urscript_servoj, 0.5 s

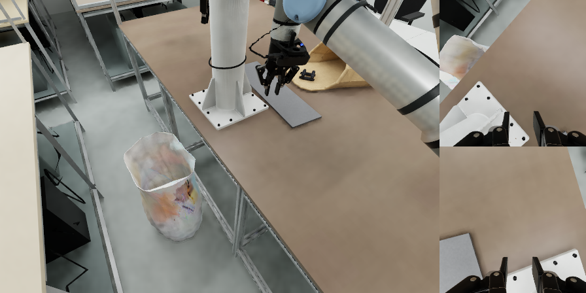R joints -21 -86 150 -112 76 -141, -3 -237 195, -7 -1 -100, -93 37 6, 33. L joints 8 -89 -157 -75 -97 131, 20 257 267, -28 -6 -96, 70 67 -25, 33. Camera -474 -682 634, 34 57 -75, 85 -52 -2
servoj([-0.3671, -1.5012, 2.6117, -1.9470, 1.3287, -2.4668]) # right
rq_move(158) # right
servoj([0.1320, -1.5450, -2.7338, -1.3123, -1.6928, 2.2854]) # left
rq_move(160) # left

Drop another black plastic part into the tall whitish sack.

servoj([0.0223, -1.2030, 2.1850, -1.8274, 1.5719, -2.5122]) # right
rq_move(160) # right
servoj([0.1334, -1.5452, -2.7332, -1.3129, -1.6921, 2.2842]) # left
